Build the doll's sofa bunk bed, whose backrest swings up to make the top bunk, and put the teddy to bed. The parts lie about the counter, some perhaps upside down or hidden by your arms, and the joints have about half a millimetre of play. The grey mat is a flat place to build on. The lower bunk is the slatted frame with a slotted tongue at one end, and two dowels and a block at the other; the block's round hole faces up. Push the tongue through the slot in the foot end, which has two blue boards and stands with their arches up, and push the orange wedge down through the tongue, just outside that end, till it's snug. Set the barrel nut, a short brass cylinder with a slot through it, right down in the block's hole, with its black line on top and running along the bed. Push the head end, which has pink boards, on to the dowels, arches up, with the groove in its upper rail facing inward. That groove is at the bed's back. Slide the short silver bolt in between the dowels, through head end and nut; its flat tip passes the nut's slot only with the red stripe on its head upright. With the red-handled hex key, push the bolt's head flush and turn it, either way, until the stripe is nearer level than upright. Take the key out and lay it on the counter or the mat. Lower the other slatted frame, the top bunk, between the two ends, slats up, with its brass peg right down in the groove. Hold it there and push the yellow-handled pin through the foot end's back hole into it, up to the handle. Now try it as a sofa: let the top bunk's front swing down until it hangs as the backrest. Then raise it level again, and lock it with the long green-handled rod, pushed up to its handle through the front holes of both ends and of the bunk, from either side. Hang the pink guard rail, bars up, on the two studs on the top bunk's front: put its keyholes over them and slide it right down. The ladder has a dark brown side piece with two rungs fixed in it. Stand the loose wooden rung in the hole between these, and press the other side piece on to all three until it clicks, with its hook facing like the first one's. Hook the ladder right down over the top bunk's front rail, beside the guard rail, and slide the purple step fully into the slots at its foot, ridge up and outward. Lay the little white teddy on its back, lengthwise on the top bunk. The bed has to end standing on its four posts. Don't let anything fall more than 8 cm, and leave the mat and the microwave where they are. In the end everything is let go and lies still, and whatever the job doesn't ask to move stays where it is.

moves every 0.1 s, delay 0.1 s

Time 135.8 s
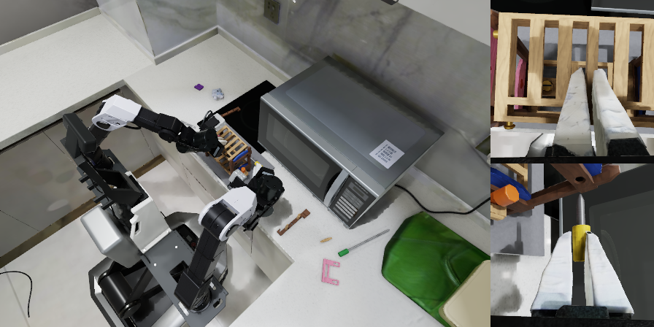C558 R509713380492528596546416528015 L480709400556564552567502426008

L500503500
L500502500
hold
hold
L501502500
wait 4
L500501500
L499501501
L499503500
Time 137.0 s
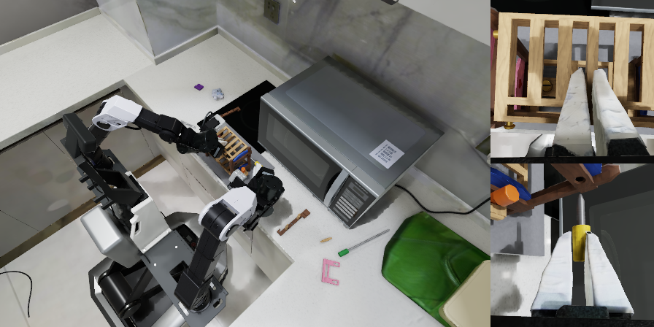C558 R509713380492528596546416528015 L481710400556564552567501426008

L499504500
L500504500
L500504500
L499506500
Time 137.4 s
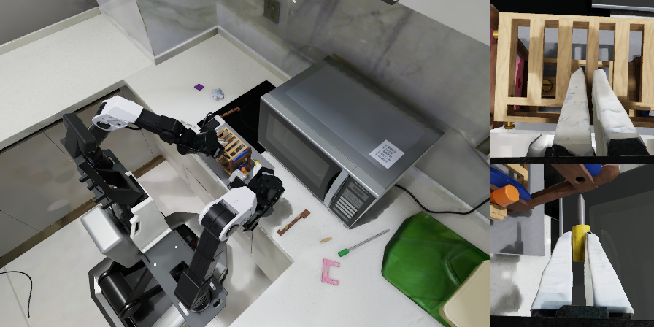C558 R509713380492528596546416528015 L480711401556564552567501426008

L499507500
L499508500
L500508500
L500506500
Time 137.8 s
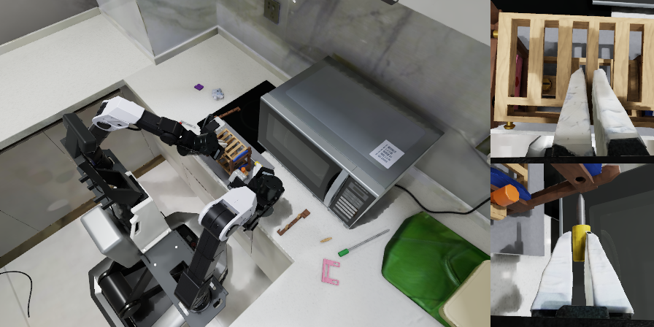C558 R509713380492528596546416528015 L480713401557564552567501426008

L499503500
hold
hold
R499500500498501500490 L500501500501499501493
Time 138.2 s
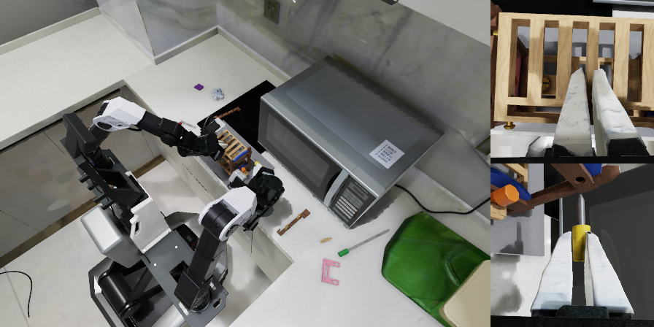C558 R509713380492528596546416528015 L480714401556564552567501426008

R498498501 L501501500
R496496502499500500490
R497497503
R497499503
